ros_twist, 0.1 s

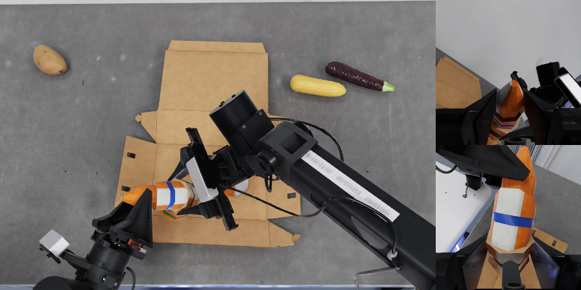R 219 64 204, -19 76 -62, 90 39 19, 50. L 200 111 257, 91 -39 14, -36 -59 73, 34. Camera -15 -15 848, 46 2 -89, 2 -100 -1

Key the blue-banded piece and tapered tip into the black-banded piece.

right_twist: {linear: {x: 0.001, y: -0.002, z: 0.004}, angular: {x: 0.07, y: -0.12, z: -0.18}}
right_gripper: {position: 0.008}
left_twist: {linear: {x: -0.012, y: -0.001, z: -0.006}, angular: {x: -0.28, y: 0.25, z: 0.54}}
left_gripper: {position: 0.000}
